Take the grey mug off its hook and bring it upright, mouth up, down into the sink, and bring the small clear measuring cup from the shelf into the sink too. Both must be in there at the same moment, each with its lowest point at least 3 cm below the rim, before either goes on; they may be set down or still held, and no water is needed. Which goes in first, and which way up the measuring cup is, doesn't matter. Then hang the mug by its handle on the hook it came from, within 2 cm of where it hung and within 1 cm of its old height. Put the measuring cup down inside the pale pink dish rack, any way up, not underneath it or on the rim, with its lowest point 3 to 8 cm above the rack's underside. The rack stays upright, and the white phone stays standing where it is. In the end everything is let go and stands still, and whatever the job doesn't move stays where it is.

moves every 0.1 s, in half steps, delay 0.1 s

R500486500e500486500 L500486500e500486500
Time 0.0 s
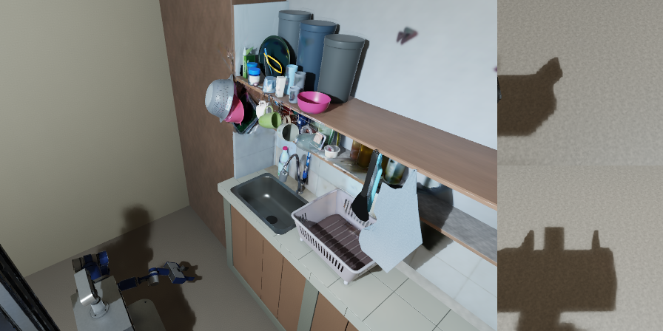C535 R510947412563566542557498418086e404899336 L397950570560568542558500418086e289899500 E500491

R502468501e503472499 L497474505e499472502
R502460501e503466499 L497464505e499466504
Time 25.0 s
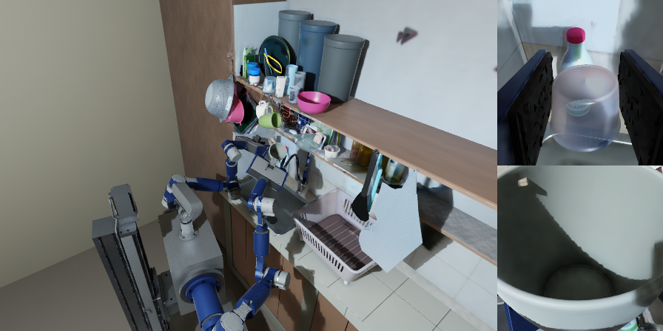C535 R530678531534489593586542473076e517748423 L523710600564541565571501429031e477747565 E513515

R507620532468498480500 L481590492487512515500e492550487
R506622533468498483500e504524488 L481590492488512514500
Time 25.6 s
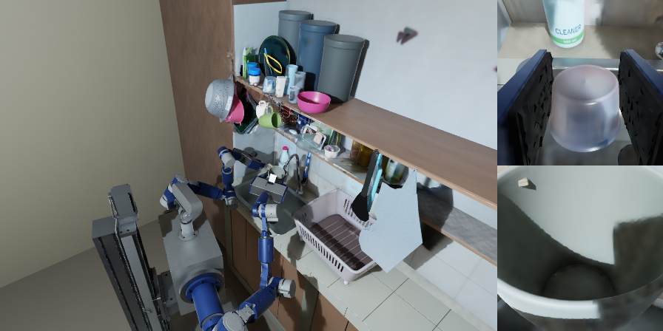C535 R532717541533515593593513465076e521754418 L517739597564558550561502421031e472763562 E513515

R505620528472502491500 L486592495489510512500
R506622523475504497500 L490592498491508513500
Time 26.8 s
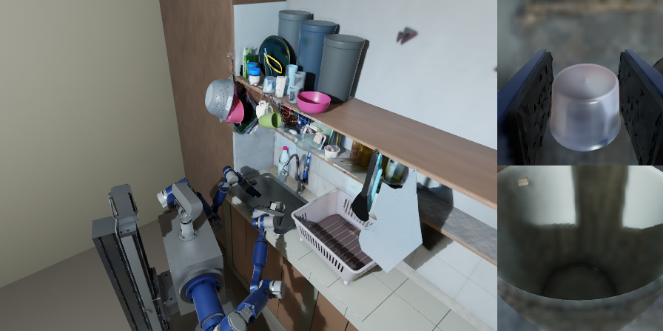C535 R539782551540548578589500455076e511762420 L513792597554577532550501413031e448795551 E513515

R502506501 L500508500
hold
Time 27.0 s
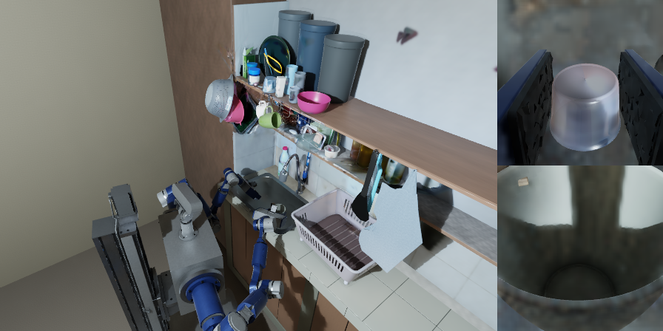C535 R540785551541548578589500454076e510763420 L513795597554578532550501413031e447796551 E513515

hold
hold
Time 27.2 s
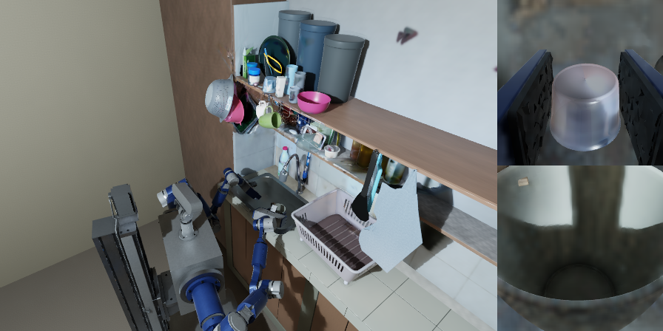C535 R539784551541548578589500454076e510763420 L513795597554578532550501413031e447796551 E513515

hold
R492478497
R485456494500496500500
R480430491503494500500
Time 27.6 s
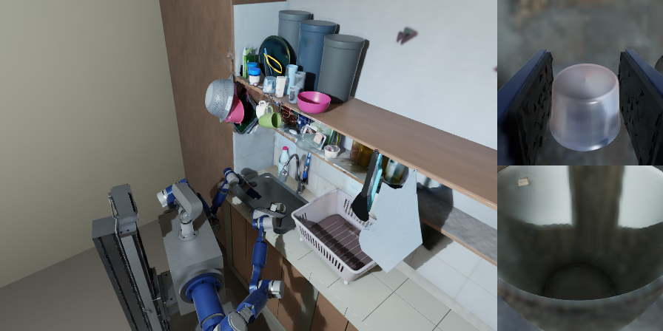C535 R538781551540548578589500454076e510762420 L513795597554578532550501413031e447796551 E513515

R478414490504494498500
R484402489508494496500 L497470498500504497500
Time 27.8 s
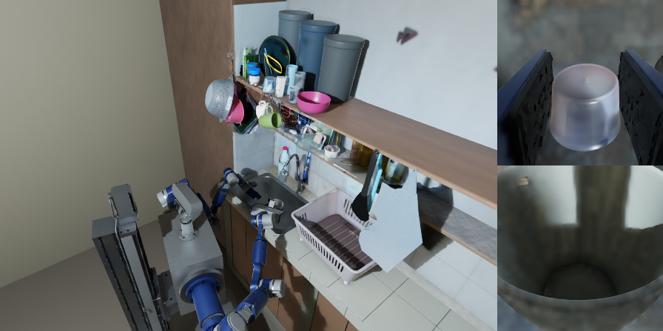C535 R535773550538547580590500457076e511761420 L513795597554578532550501413031e447796551 E513515

R486392488513492495500 L495440494502508494500
R491390489517492493500 L494408491504512491500
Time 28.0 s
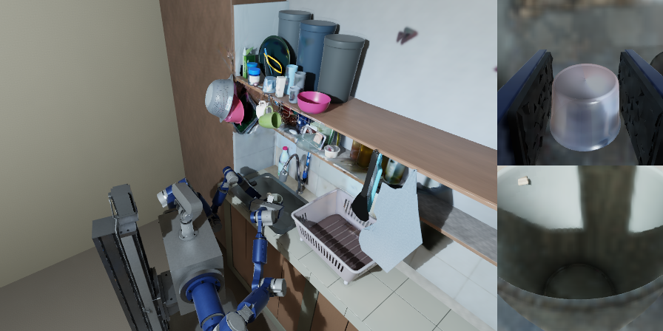C535 R533759549536541583592500460076e514759420 L513789596556577530547500412031e450793553 E513515

R492390490518492491500e507498497 L492392490505514489500
R495390487521494495500e503498500 L502384472506518485500
